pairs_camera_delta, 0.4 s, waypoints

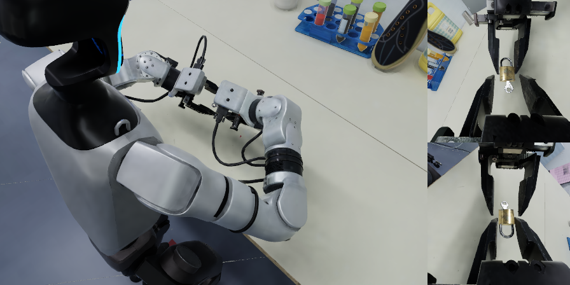R 32 -76 787, -53 -13 84, 38 -92 10, 23. L 10 -85 793, 85 42 31, -40 91 -12, 39. Camera 669, 0 -61 -79

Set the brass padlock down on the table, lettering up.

R: position x=+0 y=+0 z=+0 rotation rx=+0.2 ry=-0.3 rz=-0.3 grip=-23 | L: position x=+0 y=+0 z=+1 rotation rx=+0.4 ry=-0.4 rz=+0.0
